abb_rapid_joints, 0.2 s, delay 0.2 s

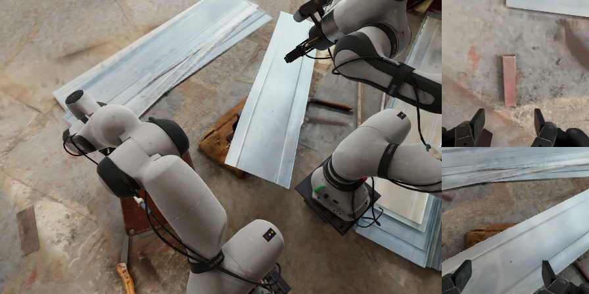R joints -1 -64 -10 -163 -6 127 -5, 350 -306 556, 48 1 -88, -1 -100 -1, 89. L joints 2 58 2 -78 -7 125 -11, 674 284 120, -17 -8 -98, 33 -94 2, 65. Camera -11 314 1221, 35 -30 -89, -64 -77 1
T_ROB_R: MoveAbsJ [-1.3,-64.2,-9.8,-163.0,-6.2,127.5,-5.3], vmax, fine, tool0;
T_ROB_R: g_MoveTo 89.2;
T_ROB_L: MoveAbsJ [2.2,57.7,2.5,-78.2,-7.3,125.1,-11.3], vmax, fine, tool0;
T_ROB_L: g_MoveTo 65.5;

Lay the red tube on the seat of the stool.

T_ROB_L: MoveAbsJ [2.1,65.6,2.9,-67.7,-7.3,121.2,-13.4], vmax, fine, tool0;
T_ROB_L: g_MoveTo 65.0;
